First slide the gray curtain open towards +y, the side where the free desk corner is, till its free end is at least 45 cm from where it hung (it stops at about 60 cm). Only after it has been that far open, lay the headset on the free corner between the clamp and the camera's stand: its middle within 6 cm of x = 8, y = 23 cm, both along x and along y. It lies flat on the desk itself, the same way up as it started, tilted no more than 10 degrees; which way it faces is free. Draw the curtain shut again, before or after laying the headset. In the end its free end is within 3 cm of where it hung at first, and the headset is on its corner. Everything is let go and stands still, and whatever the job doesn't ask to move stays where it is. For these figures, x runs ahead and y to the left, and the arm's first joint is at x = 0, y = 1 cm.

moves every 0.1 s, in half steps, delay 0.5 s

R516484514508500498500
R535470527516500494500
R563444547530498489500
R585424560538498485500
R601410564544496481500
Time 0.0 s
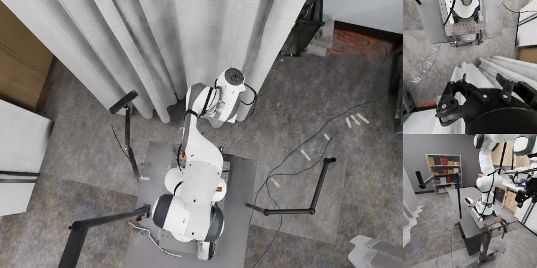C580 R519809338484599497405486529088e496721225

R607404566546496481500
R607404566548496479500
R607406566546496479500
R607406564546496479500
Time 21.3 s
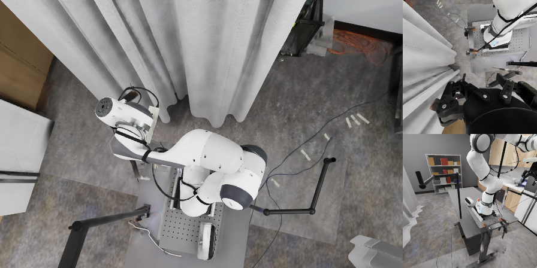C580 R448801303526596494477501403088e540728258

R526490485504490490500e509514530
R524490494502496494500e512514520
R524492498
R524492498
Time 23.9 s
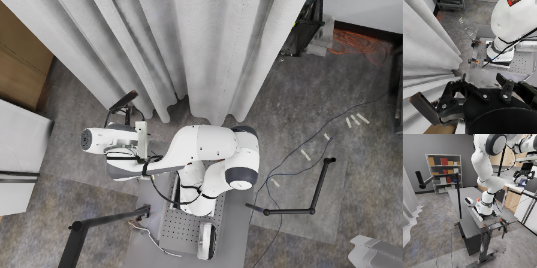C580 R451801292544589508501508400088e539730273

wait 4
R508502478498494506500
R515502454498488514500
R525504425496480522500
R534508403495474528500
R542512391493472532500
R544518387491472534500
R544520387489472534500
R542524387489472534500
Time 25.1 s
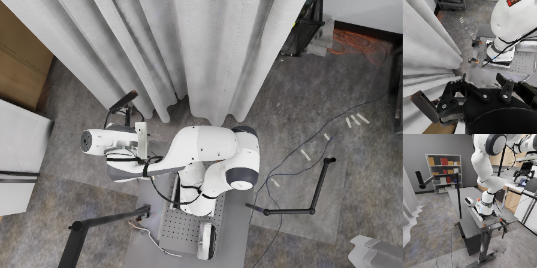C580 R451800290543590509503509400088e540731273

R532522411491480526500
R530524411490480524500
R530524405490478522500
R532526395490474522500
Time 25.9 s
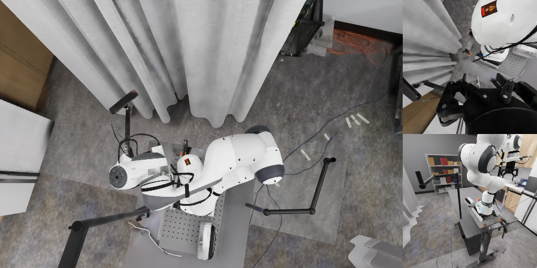C580 R459800266519597513525508404088e561753278

R520528416492480512500
R520532416494478508500
R522534412496476504500
R524538402498474500500
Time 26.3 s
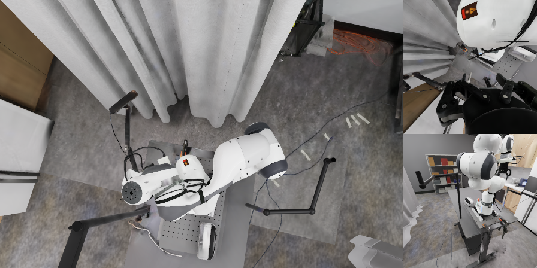C580 R463802254511599513536509407088e565761283

R520534420498480500500
R520538422502480494500
R522542418504478490500
R524548408508476486500
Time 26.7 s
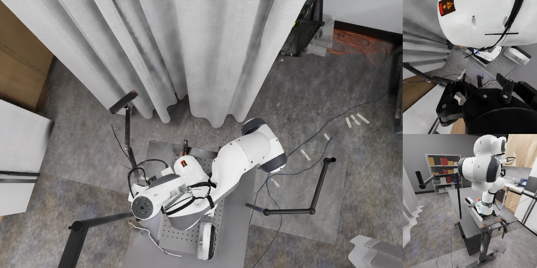C580 R466804242506599513547508412088e564765288

R520542424508480486500
R524546423510480484500
R528548421510480484500
R534550411512478482500
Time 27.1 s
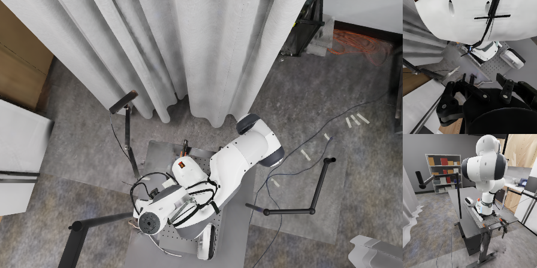C580 R470807231504599514558509419088e560762293

R529538427510482486500
R533538425510482486500
R536540423510482484500
R542548415512478484500e436414417
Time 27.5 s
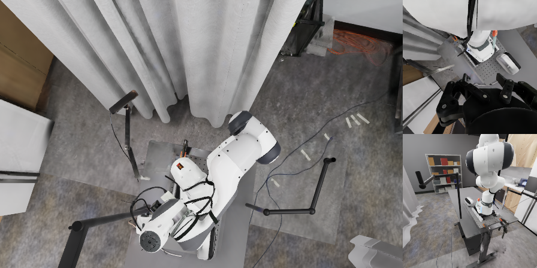C580 R473813221508598519567509427088e552752293

R535540431510482486500e452430423
R537542431510482486500
R541544427510480486500
R546550421510476484500
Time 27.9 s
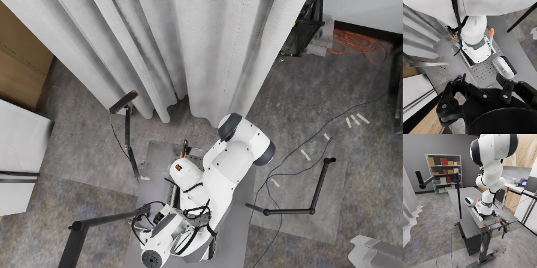C580 R477820210512596525576508436088e543739287

R541542435508480486500
R543546433508478486500e454458411
R547548431508478486500e452462407
R553552425508476486500
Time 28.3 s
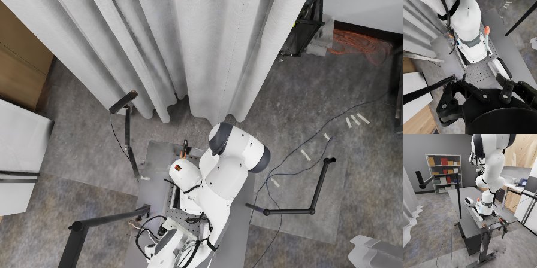C580 R481825202513594532582508443088e536731279

R541542439506480488500
R543546439506482486500
R543550437506482486500
R549556433508480488500
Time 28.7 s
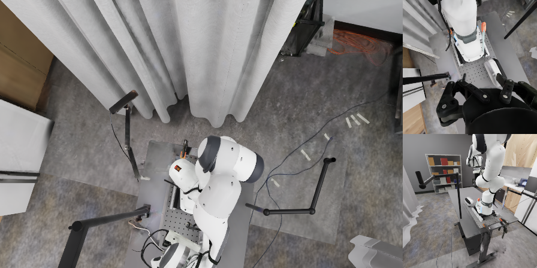C580 R487831194513592538587507452088e528724269

R539546445508484490500
R537552447508484492500
R537558447508482494500
R543566445508480496500
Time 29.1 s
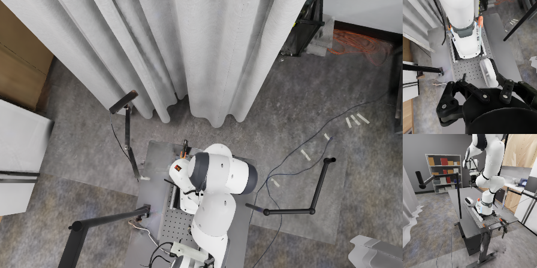C580 R494837185512589543593505463088e521720257

R537554455508486496500
R539562463508488496500
R533564471506488496500
R532566477506488498500
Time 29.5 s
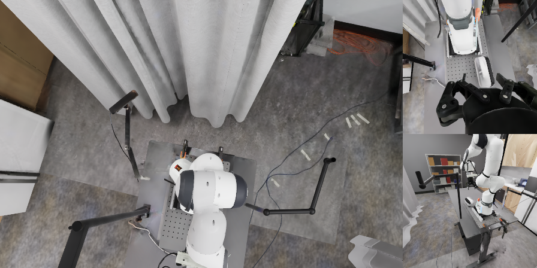C580 R500844178512587547596502473088e512718245

R532562483504490498500
R530550485504494498500
R524540494
R518532500
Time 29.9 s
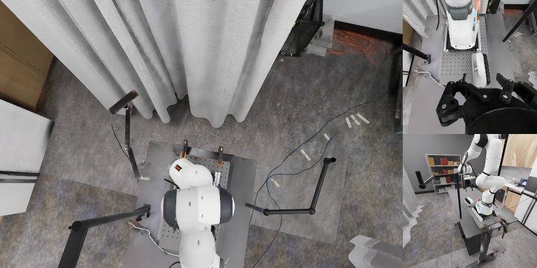C580 R506852172508586551598501483088e502719233

R512528504
R508524506498498502500e480508486
R506522506e482508488
R506522508
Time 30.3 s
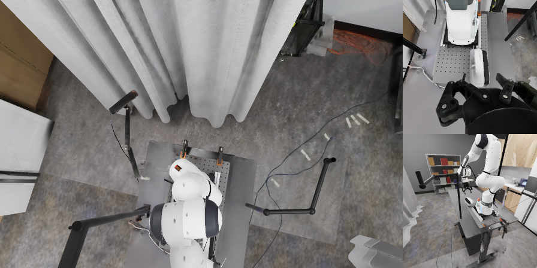C580 R509860171507584554599500488088e493722223

R504524512
R502522512
R500516512
R498512510
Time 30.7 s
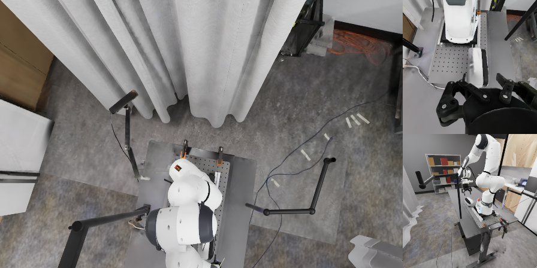C580 R511864171507583555599499490088e489724219

R498508508
R496506508
R496506508
R496504508
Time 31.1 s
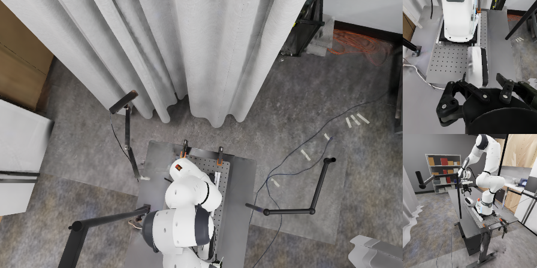C580 R512866171507583555599498490088e487725218

R498502508
R498500504
hold
R496496500
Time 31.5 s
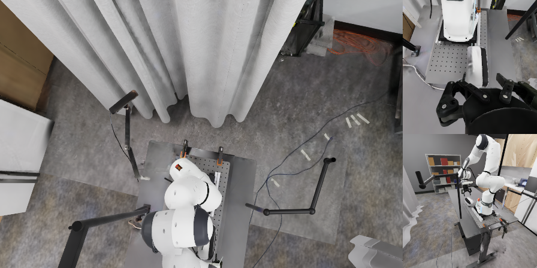C580 R512867171507583555599499489088e487725217

R496496500
R496496500
R496496500
hold
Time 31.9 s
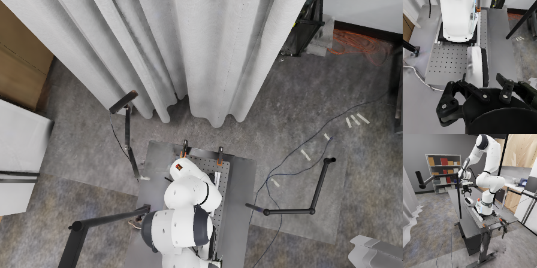C580 R512868172507584554599499489088e487725218

hold
hold
hold
hold
hold
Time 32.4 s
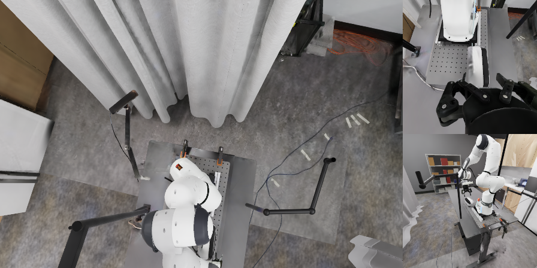C580 R512868172506584554599500489088e487725218

R500508506
R498514510
R496522514502498500500
R494526516
R496534518
R500542520
R502550522
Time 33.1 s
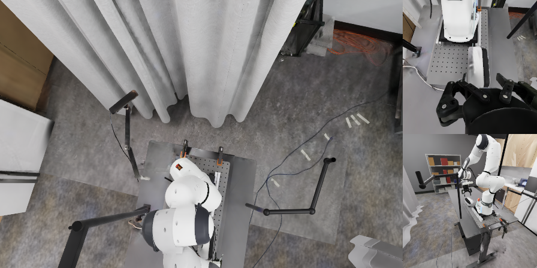C580 R511868173506584554599500489088e487724218

R506554524
R510556524
R512558524
R514552520
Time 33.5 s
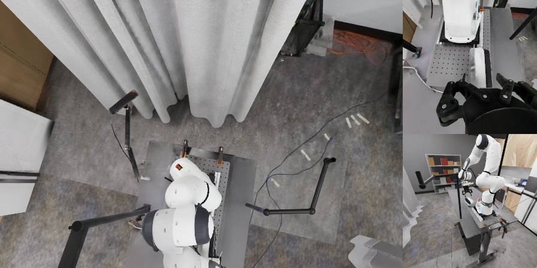C580 R510870175504584554600501491088e487725218

R514546518
R514534510
R512524504
R510516498
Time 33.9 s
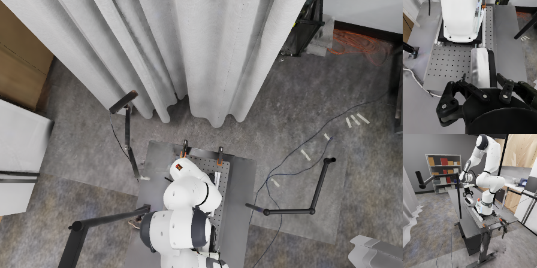C580 R510876179504584554600501491088e485726216

R508514496
R508514496500500500460e482514484
R508512496500500498460
R508508498502502498460
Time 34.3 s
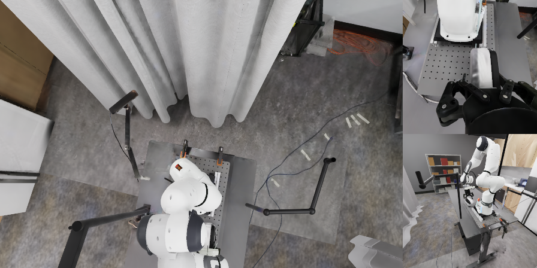C580 R510880182505584554600500491088e482728214

R504504496502502498460
R504504496502502498460
R504504496502502498460
R504504496
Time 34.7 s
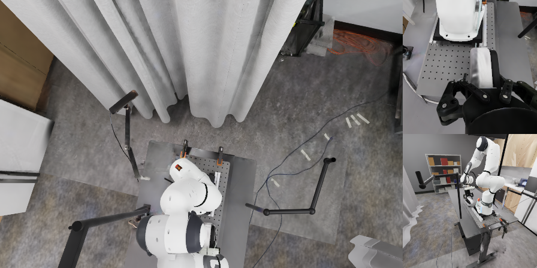C580 R511882182504584554600501491081e482728213

R504504496
R504504496
R504504496
R504488496
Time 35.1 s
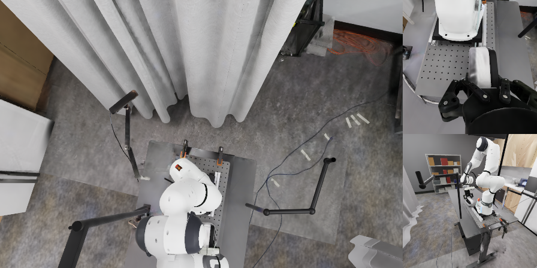C580 R511882182504584554600501491075e481728213

R504472496
R504444498
R504416498
R496394500
R486382502
R482406504500494504490
R482432506500494504490
R486456510
R490470514
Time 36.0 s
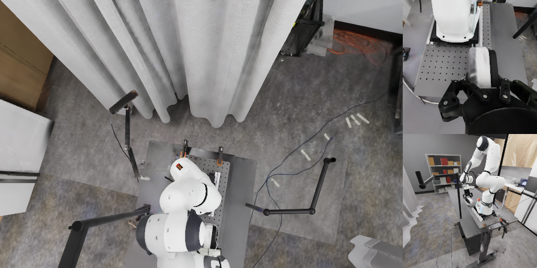C580 R513878181507584554599499488075e483727215

R494476516506498496490
R496478514506498496490
R494480508
R496484502
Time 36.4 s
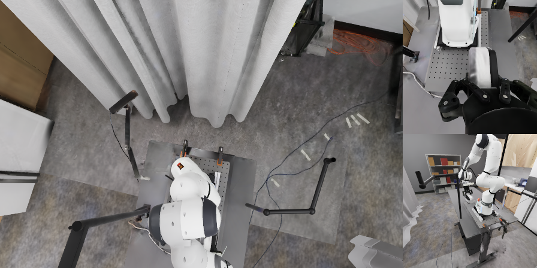C580 R512868180505585552599501489075e493721224

R498490500
R500494498
hold
hold
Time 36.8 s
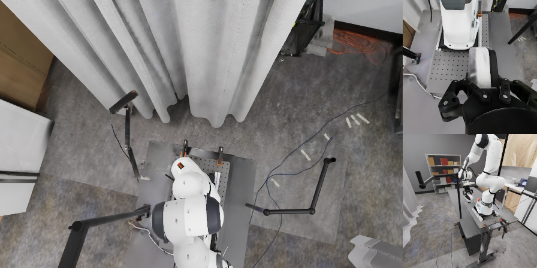C580 R512866182506584554599500489075e495721226

hold
hold
R504480498500508498490
R508460498500518498490
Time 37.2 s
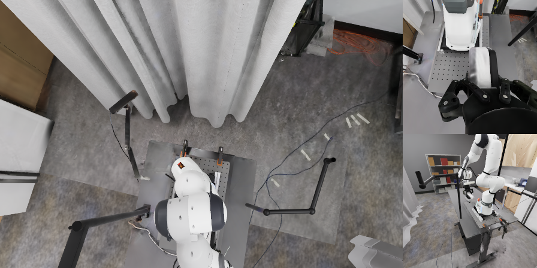C580 R511865182505584554600501490075e497720228

R508420496500530500490
R506388494500540506490
R504364494498546508490
R502354494496548510490
R502350500496550510490
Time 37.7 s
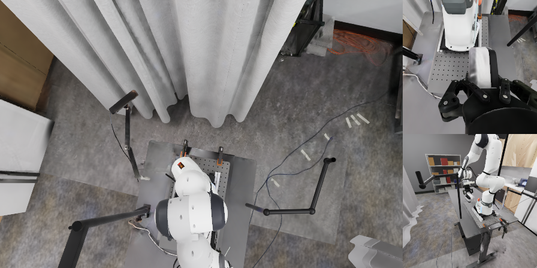C580 R512864182507583555599499488075e499720229

R502348504496552510490
R502348510496556510490
R504350514496560512490
R502350520496562512490
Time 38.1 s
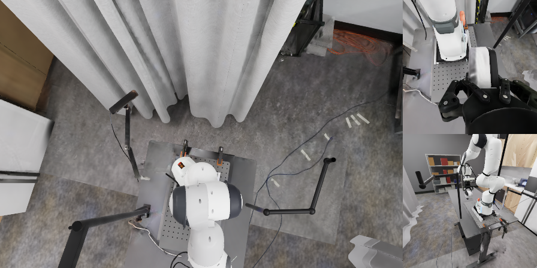C580 R515850182521581555594498467075e511719239

R500350524498562512490
R497350530498562512490
R493352534496564512490
R487352542496566512490
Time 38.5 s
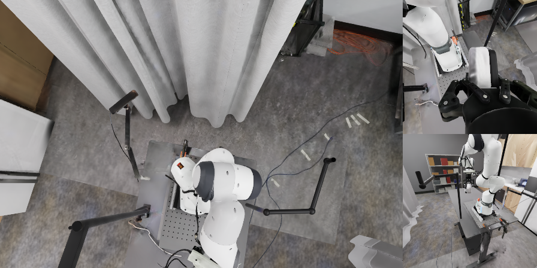C580 R516828183533582548583499445075e527722255

R481354548496566512490
R471358559494566512490
R461360565494566514490
R445370575496568516490
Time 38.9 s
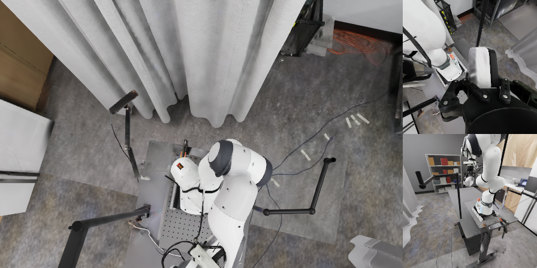C580 R517803188542584535563501422075e539730270

R434378585498568518490
R420390594498568518490
R410398600498568516490
R408418592500564512490
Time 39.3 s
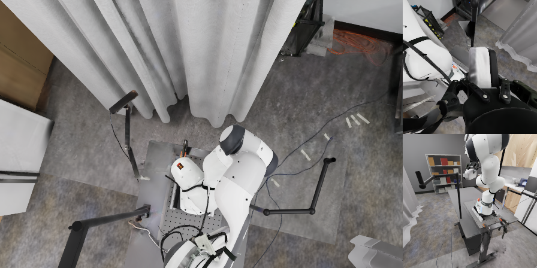C580 R517784196546586521543499410075e546738279

R410434582502560508490e510496476
R411446574504556506490e503486472
R423460552506544504490
R421468554506544502490
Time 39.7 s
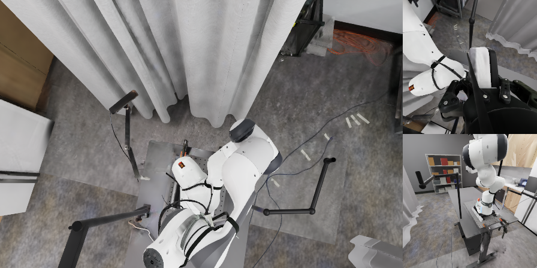C580 R512767209544590505518496402075e553747284

R415472560506546502490
R407472570504548500490
R419474558504542500490
R417480562504542498490
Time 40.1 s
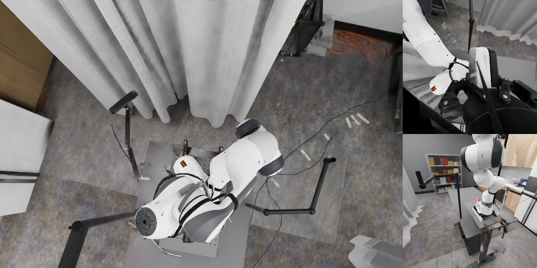C580 R504757224538592491495493400075e558751283

R413486566506546498490
R403490574506548498490
R413490560504542496490
R409494560504544496490
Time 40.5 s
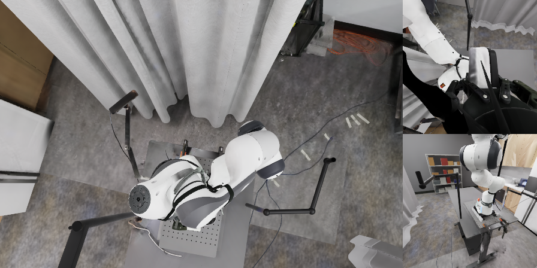C580 R498755231535592486483492402075e559751282

R401500562504546496490
R389504570506548496490
R397502556506542496490
R395508558506544494490
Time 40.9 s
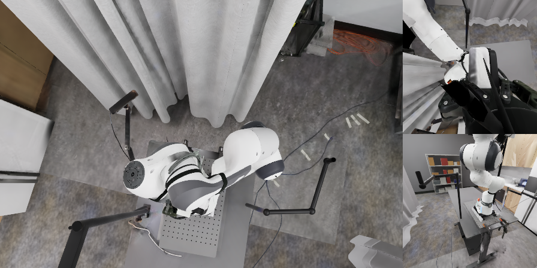C580 R491754240533592480469491405075e559751281

R393514562506546492490
R387520574504550492490
R399516562504542492490
R403524564504544492490
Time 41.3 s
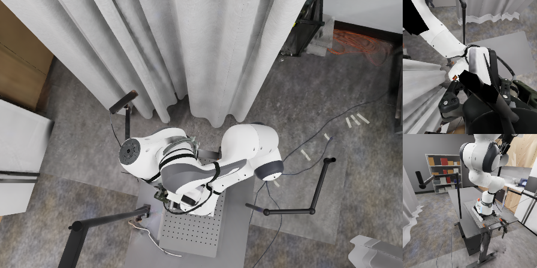C580 R485755249530592474457489411075e559751281

R403530568506544490490e464448477
R399540576506548490490e461446475
R409536566506542490490
R413546566506542488490
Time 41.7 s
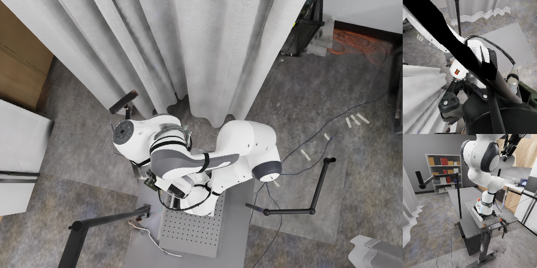C580 R478758257528591468445488418075e558749280

R415556570506544488490
R415568576506548486490
R425560565506542486490
R435568563504542486490
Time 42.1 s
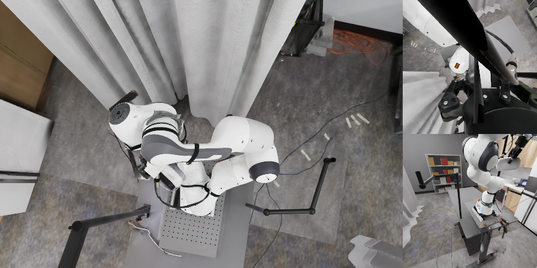C580 R471761265524589462433487427075e557747278

R439576565506542486490
R441588571504546486490
R449576561506540486490
R459582557506540486490
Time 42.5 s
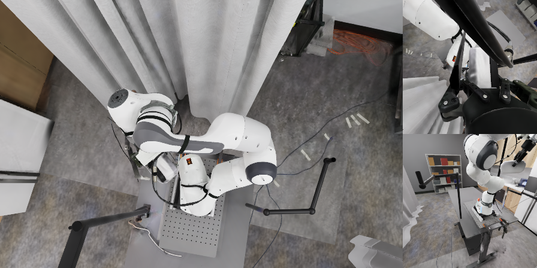C580 R464767273521588457424487437075e556745277

R465588557506540486490
R467600559506542484490
R471588551506536486490
R475592549506536486490
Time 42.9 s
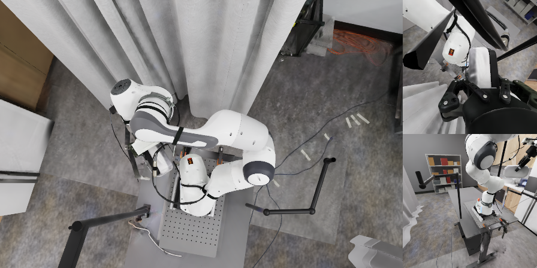C580 R461775280517585451415487448075e555744275

R479598546506538486490
R483608548506540484490
R485592542506536484490e484476482
R487596538506536486490
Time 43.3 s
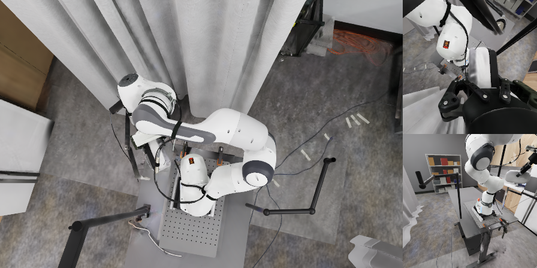C580 R459787286513583446409488461075e556744273

R487602536506536486490
R489614538506538484490
R491598532506534484490
R491600528506534484490
